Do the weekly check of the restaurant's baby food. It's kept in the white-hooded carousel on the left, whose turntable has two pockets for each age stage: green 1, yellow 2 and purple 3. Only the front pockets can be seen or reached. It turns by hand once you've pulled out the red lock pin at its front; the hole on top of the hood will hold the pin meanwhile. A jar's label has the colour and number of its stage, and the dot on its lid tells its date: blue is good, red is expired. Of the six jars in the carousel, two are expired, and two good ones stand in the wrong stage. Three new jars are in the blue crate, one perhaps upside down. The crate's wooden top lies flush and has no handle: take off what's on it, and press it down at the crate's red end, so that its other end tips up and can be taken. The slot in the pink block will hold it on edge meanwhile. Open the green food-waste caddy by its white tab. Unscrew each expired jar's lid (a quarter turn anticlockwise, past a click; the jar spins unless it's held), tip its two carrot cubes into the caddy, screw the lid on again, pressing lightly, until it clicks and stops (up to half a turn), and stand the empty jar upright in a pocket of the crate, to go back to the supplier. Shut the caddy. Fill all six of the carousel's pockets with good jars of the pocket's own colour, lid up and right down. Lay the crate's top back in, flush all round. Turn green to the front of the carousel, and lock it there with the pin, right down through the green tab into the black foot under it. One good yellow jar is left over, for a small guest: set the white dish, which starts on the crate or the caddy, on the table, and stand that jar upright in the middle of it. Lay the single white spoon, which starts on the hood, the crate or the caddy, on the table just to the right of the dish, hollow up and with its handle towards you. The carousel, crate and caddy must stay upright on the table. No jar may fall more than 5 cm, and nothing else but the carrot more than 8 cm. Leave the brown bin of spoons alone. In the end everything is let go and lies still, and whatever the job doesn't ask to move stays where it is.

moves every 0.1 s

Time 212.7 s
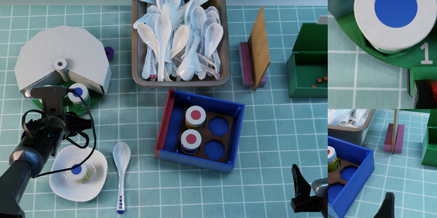C570 R575710300483548586598498520070 L446748332497590544600500506028

L499501500500500500517
hold
hold
hold
hold
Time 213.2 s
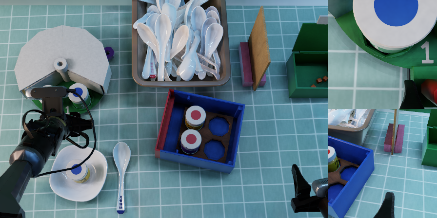C570 R575710300483548586598498520070 L446748332497590544600500506037

R504499513492507506468 L501489497
R508499526485513511468 L501478493
R512497543479521518482 L500475491
R515497552476527523500 L500478491
